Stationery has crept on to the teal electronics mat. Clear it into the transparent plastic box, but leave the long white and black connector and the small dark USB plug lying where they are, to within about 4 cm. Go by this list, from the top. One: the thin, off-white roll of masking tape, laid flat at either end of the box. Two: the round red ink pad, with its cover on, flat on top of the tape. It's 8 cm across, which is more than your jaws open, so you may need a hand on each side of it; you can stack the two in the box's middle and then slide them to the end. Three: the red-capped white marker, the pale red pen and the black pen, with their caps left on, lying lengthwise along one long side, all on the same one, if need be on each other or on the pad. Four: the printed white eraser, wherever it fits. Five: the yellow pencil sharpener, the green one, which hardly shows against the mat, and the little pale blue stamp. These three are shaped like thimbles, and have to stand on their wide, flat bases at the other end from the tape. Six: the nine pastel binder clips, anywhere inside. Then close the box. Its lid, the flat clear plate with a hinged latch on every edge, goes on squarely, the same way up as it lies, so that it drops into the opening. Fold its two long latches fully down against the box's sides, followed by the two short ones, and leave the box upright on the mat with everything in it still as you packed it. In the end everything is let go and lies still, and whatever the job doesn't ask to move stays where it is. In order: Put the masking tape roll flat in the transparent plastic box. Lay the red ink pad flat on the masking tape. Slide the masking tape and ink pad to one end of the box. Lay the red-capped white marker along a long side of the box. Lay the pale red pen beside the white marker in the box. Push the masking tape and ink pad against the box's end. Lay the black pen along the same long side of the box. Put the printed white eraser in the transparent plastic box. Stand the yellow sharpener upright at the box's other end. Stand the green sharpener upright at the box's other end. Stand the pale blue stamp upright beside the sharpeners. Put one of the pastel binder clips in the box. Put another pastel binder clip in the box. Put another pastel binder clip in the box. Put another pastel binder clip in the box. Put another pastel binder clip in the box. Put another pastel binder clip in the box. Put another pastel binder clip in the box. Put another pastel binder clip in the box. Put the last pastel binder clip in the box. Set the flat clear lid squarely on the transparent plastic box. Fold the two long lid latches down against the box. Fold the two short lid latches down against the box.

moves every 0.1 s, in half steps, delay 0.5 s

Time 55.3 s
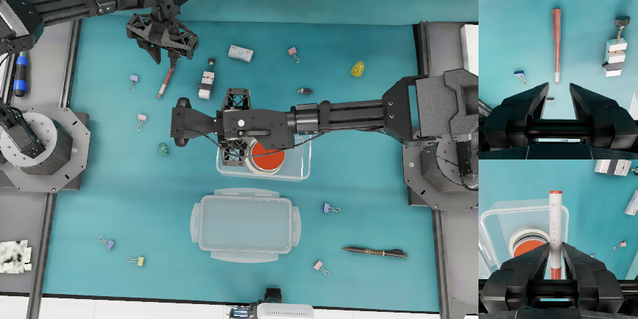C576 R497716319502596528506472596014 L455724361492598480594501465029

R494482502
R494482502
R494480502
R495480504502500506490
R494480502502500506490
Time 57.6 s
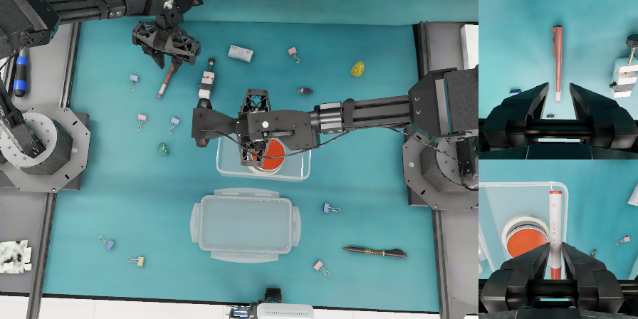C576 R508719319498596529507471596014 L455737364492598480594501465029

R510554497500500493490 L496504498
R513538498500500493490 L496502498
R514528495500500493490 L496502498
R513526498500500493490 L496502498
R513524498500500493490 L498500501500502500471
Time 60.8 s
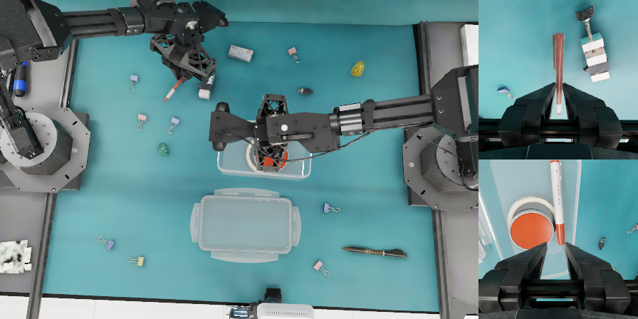C576 R517718313499597525509475597023 L465731354484598489581507442009

R540494450493498508500 L543476471509524498492
R548496447492498506500 L547476470509526498492
R553496438493498508500 L555472464509528496492
R540496450495498506500 L543478468508522497492
R540496450495496506505 L544478469508522497492
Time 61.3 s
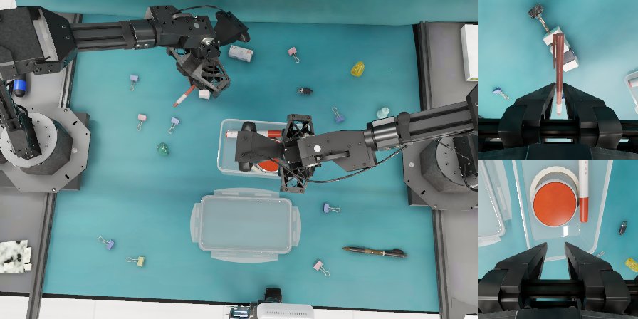C576 R527717302495598521509479597023 L474726348484599496570508429009

R547498450494498505505 L547476470508526497492
R555500439492498506500 L554470462509530496492
R541500452494498505500 L543476468508522494492
R541500452495496506500 L543476468508522494492
R548500447495498506500 L548474467508524494492
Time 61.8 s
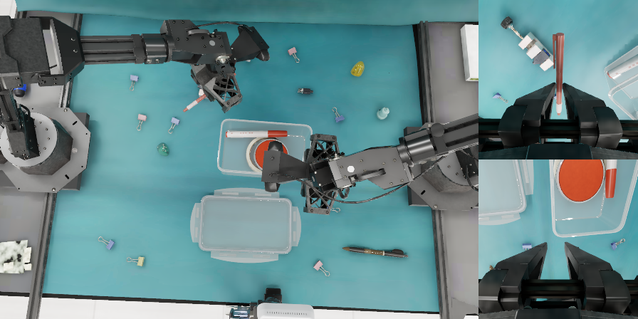C576 R539717291492598516511485598026 L483722342485599504557512419009

R556500438494496505500 L554470462508528494492
R541500452495496504500 L545474467508522494492
R541500455494496505500 L545474467508522494492
R549504449494498505500 L548472467508524494492
R556502438492498506500 L555468459510528493492
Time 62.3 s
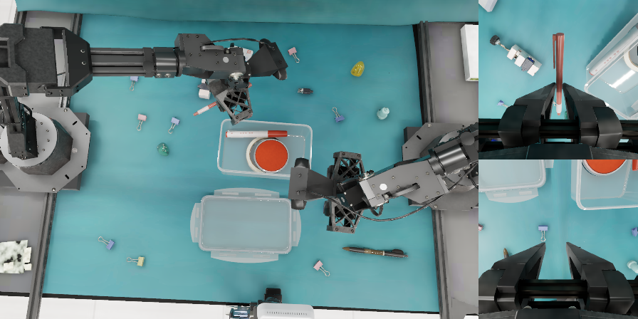C576 R549717281488599512512489599027 L490719336487599510544515411009

R541502452495496504500 L544474465507522492492
R543502453495496504500 L544472465507522492492
R544504455496498505500 L543474468507522492492
R545504454496496505500 L543472468507522492492
R539504459498494504500 L539474469504520492492
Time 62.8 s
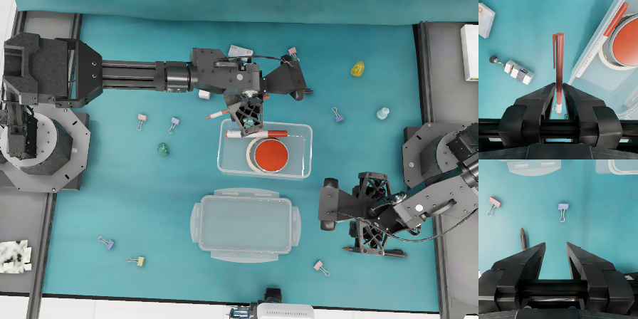C576 R560718270485599508512494599027 L499715330492598517528519406009

R527502470 L532478473504516495492
R519512478498496501500 L524488479502512493492
R512518486 L516498485504508495492
R507520490 L514502485502508493492
R508520491 L511504484504506495492
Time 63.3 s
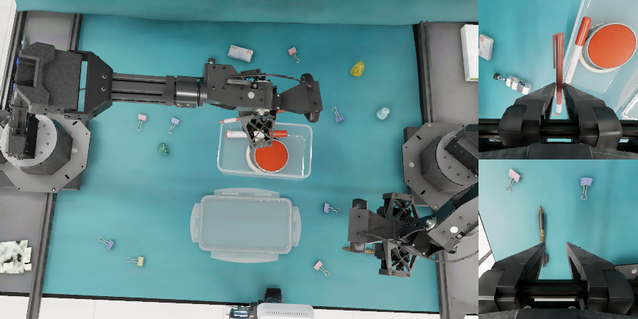C576 R570718260482598504511498599027 L507713323497598521513521403009

R508518491 L509504486502506496492
R508518491 L508504487502506496492
R506518491501498502500 L508504487502506496492
R504516492 L506504488502506496492
R504512495 L505500486503506498492
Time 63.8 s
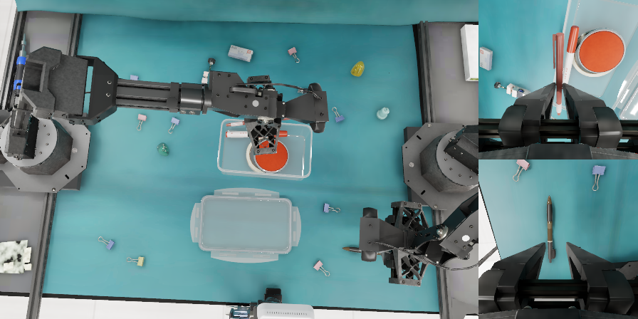C576 R573720258481598502511500599027 L509714322500598522509522403009

R502508499 L506494488
R500504497 L506492491
R500504497 L504494492
R500504497 L504492492
L505490494
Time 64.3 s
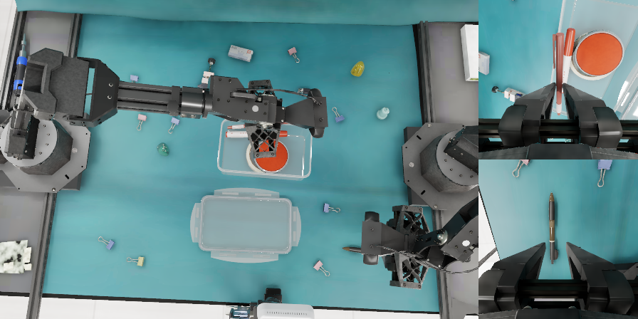C576 R574723256480598502511500599027 L509716321501597523507522403009

L505492494
L503492498
L503492500
L503494500
L503494500
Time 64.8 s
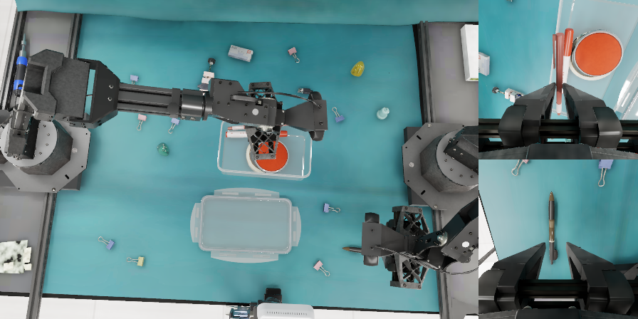C576 R574724256480598503510499599027 L509716320501597523506523403009

L503494500
L502494499
L502494499
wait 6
L478488487496506501492
L456480471493514500492
R486496508499506498500 L437486455491518502492
R473494518499514498500 L429500448491520504492
R463494528499522498500 L428510447491518504492
R471496524500518497500 L445512463494512505492
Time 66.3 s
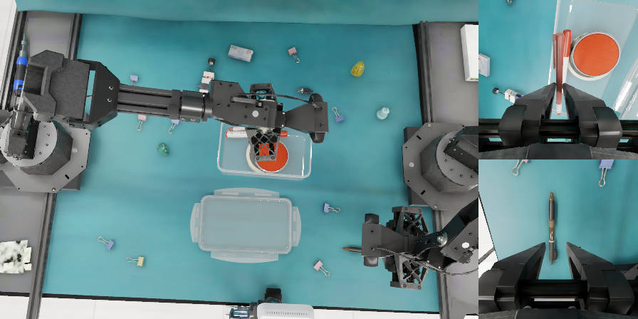C576 R574724256480598503510499599027 L509715320502597523505523403009

R469496526500518497500 L444512465494512505492
R460492530499522496500 L435514459495514506492
R450492537499528496500 L427512452494516505492
R463494530500522497500 L444514462494514505492
R464494529500520497496 L442516463495514506492
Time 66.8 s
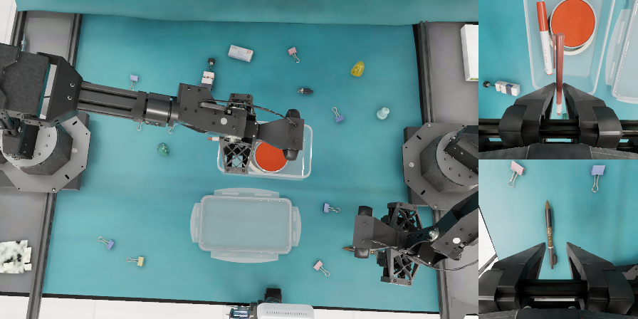C576 R569723259482598504520500598027 L497712310505598517492517402009

R462492529499522496500 L434518462493514508492
R451492539498528497500 L425518453493516508492
R463494530498522497500 L443518460495512506492
R463494528498520497500 L442518463496512508492
R462492529499522496500 L434520462494514509492
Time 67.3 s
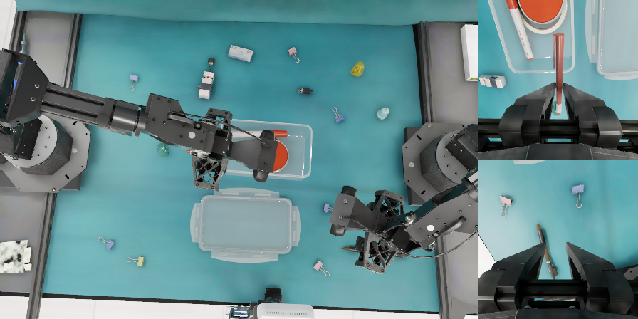C576 R560721265485599506536499593025 L484711301506599512481512403009

R452490536499528496500 L425520453494518509492
R464492529499522498500 L441520464496512508492
R464494529499522498494 L441520464497512510492
R460492530498524497494 L432522463496514511492
R450490537498530497500 L424522455494516512492
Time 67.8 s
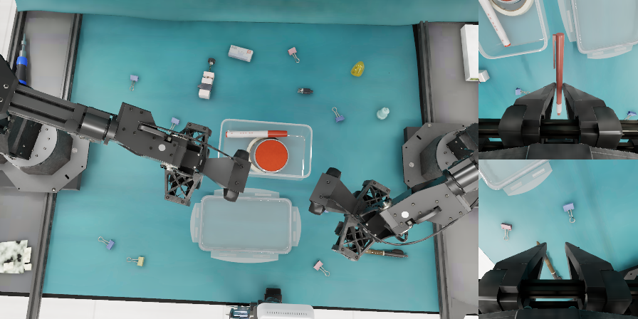C576 R552720271488599507550500586024 L473711293505600507471508405009

R466492531498524497500 L440522467497512510492
R458490534497526500500 L452520476499510508492
R447488539496532498500 L457520479500508510492
R450488540496530498500 L464522485500506510492
R449488543496532498494 L474522492500502510492
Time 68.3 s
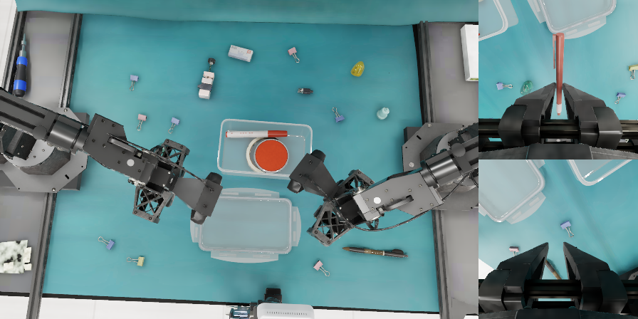C576 R542719278492599508566499575019 L459711282503600502460503409009

R442486543496536498494 L484520499502500509492
R450486537496530498500 L490520503503500508492
R448486541496532498500 L490520503503500508492
R442486543496534498500 L490520503502500506492
R451486539496530501500 L488520501500500507492
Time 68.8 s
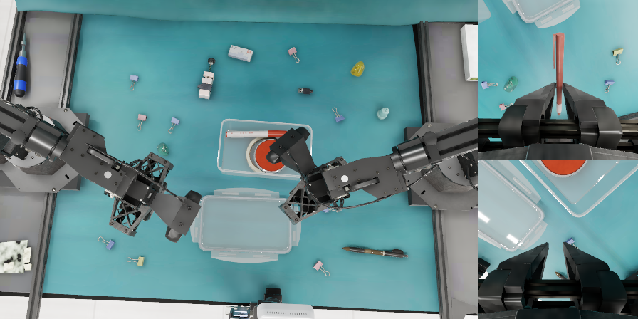C576 R533717284495600508579499562016 L453712278502600500455501411009

R448484544496532501495 L491518502502498506492
R441482544496536501495 L496512501
R451484539496530501500 L497512502
R449482543496530501500 L498506501
R441480544496534501500
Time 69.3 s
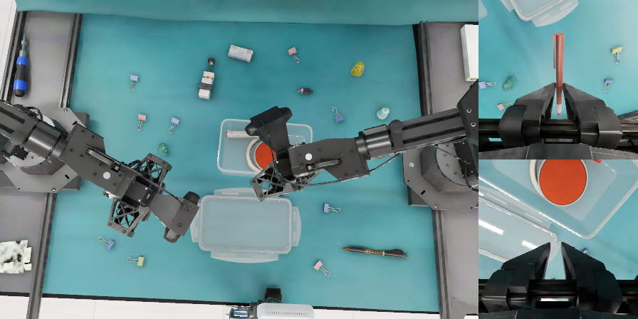C576 R521716292499600506591498541013 L452712278501600500455501411009

R450480537496530501500
R454482539497528502500
R458484537497526502500
R461484534497524502500
R467484530497522502500
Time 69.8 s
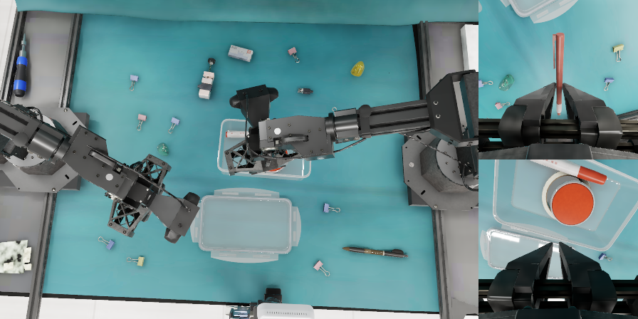C576 R509714300501600503598498519007 L452714278499600501455501411009

R480484520497514502500
R488494514500510503494
R496502511500508503494
R496504511500506503500
R497504512500506503500
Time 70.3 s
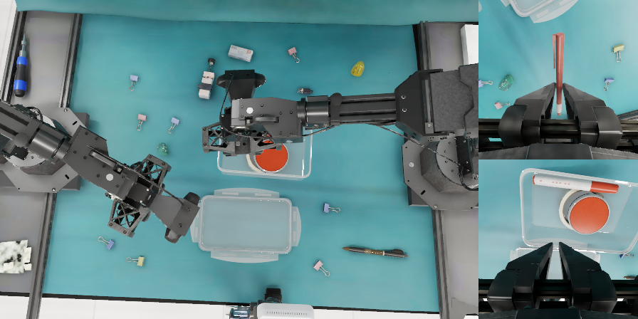C576 R499714307502600500600498500007 L452714278499600501455501411009

R500506510498506501500
R501506512498508501500
R501506512498508501500
R502500509
R503496508
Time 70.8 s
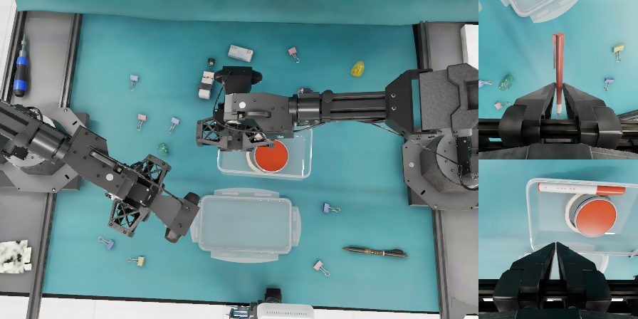C576 R497716308502600500600498497000 L452714278499600501455501411009

R506494505
R505494506
R505492506
R505490506
R504492505
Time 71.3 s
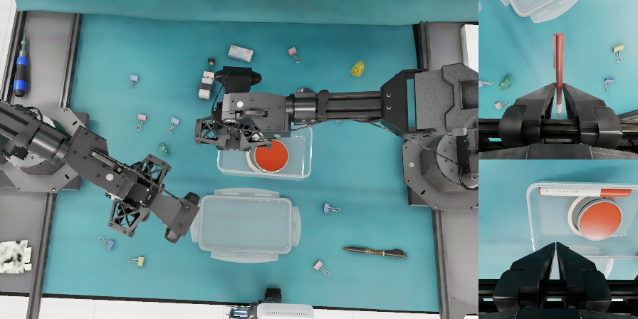C576 R497718309502600499600498494000 L452714278499600501455501411009

R502492503
R501490502
R501490502
R500492500
R500496500
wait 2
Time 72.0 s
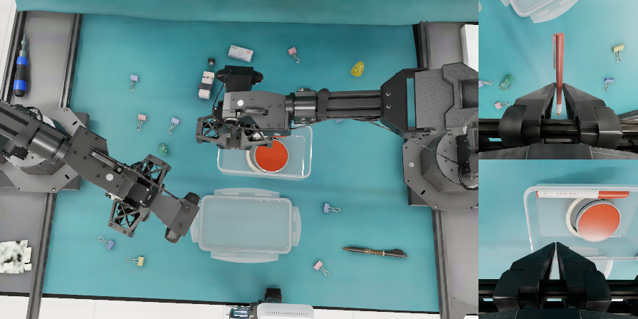C576 R497718310502600499600498493000 L452714278499600501455501411009

hold
R502518509
R505538516
R505564516
R506580511
R502568503
R503568498
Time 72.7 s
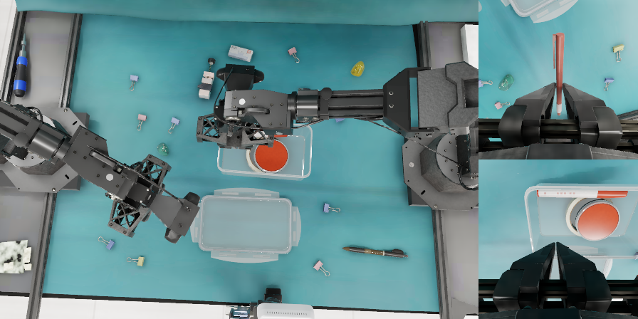C576 R498718310501600499600499493000 L452714278499600501455501411009

R504576499
R504576499
R505568496
R506546498
R505530496
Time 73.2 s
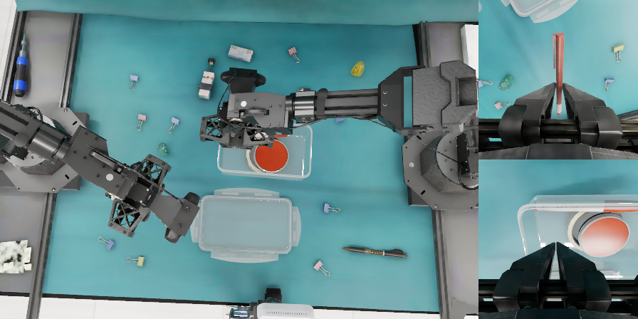C576 R498729312499600499600501491000 L452714278499600501455501411009

R505520496
R505518496
R506518498
R504512499
R503506498502498499514
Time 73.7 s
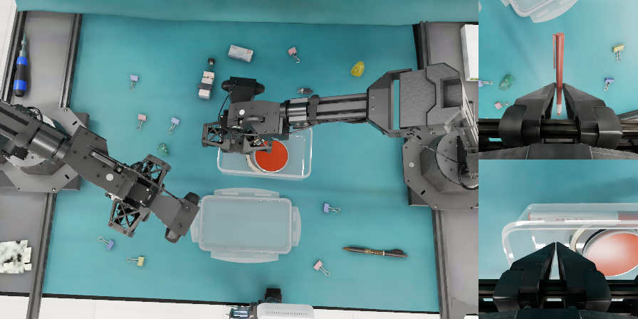C576 R498738312499600499600501491000 L452714278499600501455501411009

R503504498500500500509
R508504497500500500514
R508500497500500500508
R508496494500500500514
R511494494501500502510
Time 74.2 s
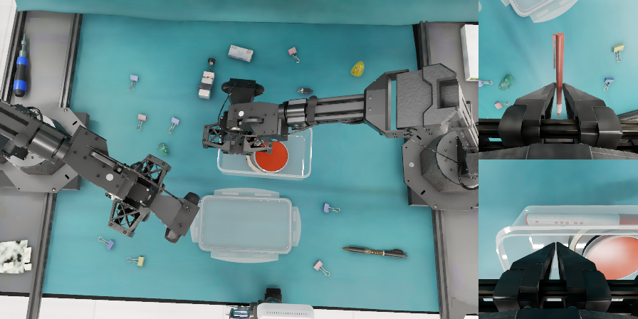C576 R498740312501600499600499492003 L452714278499600501455501411009

R511490494501500502515
R512492493501498502510
R512492493500500500515
R512492493500500500510
R511490494500500503515
